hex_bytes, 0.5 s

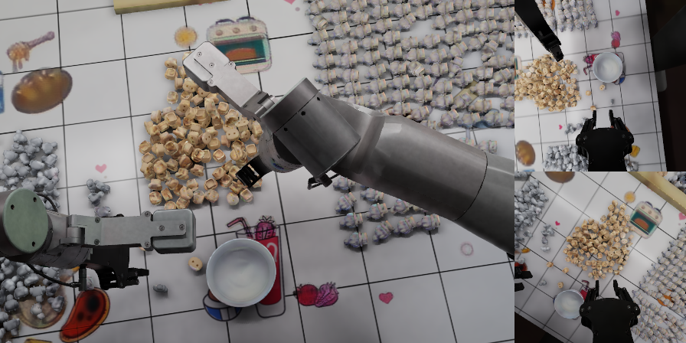R 2 808 291, -20 96 21, 71 -1 71, 35. L -154 811 163, 36 93 8, 7 6 -100, 31. Camera 894, 0 95 33, 100 0 0

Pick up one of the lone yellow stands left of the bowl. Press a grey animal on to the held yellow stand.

7D16F98E18257917D882C80792D8EE7137738E6916
